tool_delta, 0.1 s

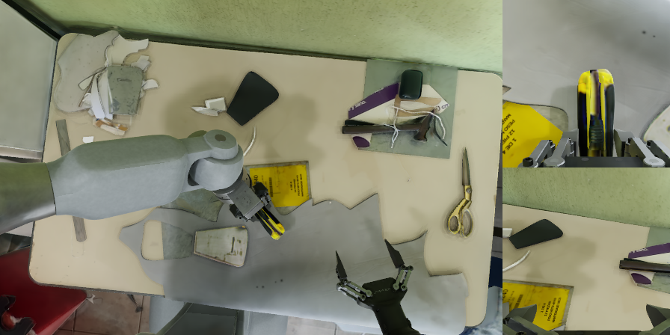R 223 717 -124, -19 57 80, 98 2 22, 102. L 27 845 -73, 33 87 -38, -76 0 -65, 34. Camera 914, 0 100 5, 100 0 0

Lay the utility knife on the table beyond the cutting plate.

L488481485515500474488
